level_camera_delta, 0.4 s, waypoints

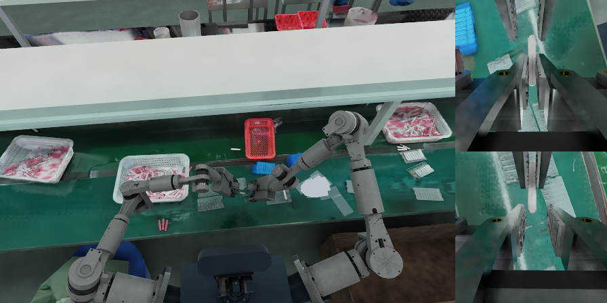R 74 1146 556, -44 85 30, 17 -25 95, 21. L 26 1140 559, 40 90 16, -18 25 -95, 7. Camera 1295, -1 83 56, 100 1 0

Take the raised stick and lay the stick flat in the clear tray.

R496501499500500500501 L497502501500500500496
